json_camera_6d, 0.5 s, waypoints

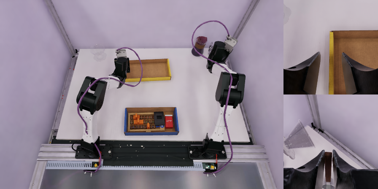R 539 -260 1074, 75 -47 46, 65 65 -40, 14. L -125 -198 1135, -4 -66 75, 100 -5 2, 40. Camera 966, -2 -49 -87
{"right": {"position": [0.539, -0.260, 1.074], "rotation": [0.115, -0.598, -0.794, 0.649, 0.650, -0.395], "gripper": 0.014}, "left": {"position": [-0.125, -0.198, 1.135], "rotation": [-0.025, -0.754, -0.657, 0.999, -0.047, 0.017], "gripper": 0.040}}

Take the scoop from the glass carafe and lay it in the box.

{"right": {"position": [0.544, -0.273, 1.055], "rotation": [0.115, -0.613, -0.782, 0.650, 0.642, -0.407], "gripper": 0.000}, "left": {"position": [-0.125, -0.198, 1.135], "rotation": [-0.024, -0.754, -0.656, 0.999, -0.046, 0.017], "gripper": 0.039}}
